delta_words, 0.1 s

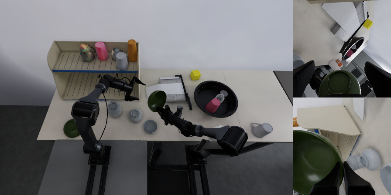R 93 837 420, -64 27 71, 9 95 -29, 6. L -26 804 532, 81 58 11, 39 -67 64, 98. Camera 1017, 2 86 52, 100 -2 0

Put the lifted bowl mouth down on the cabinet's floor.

R right 0 close 6 L right 13 down 7 near 9 tipnear 4 tipright 2 open 1
